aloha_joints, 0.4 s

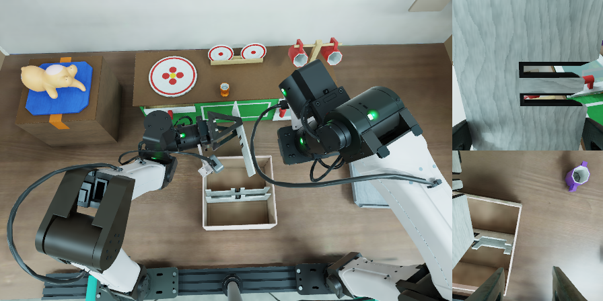R joints 29 86 95 -86 6 19, 265 -122 272, 25 3 -97, 16 -99 1, 30. L joints -17 106 42 62 62 102, 351 -4 192, 21 -98 -3, 16 6 -99, 77. Camera 68 28 791, 35 -1 -94, -3 -100 0
[-0.293, 1.853, 0.729, 1.075, 1.089, 1.788, 0.82, 0.505, 1.498, 1.666, -1.493, 0.102, 0.329, 0.32]

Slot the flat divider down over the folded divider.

[-0.430, 1.922, 0.906, 1.031, 1.010, 1.820, 0.76, 0.505, 1.498, 1.666, -1.493, 0.102, 0.329, 0.32]
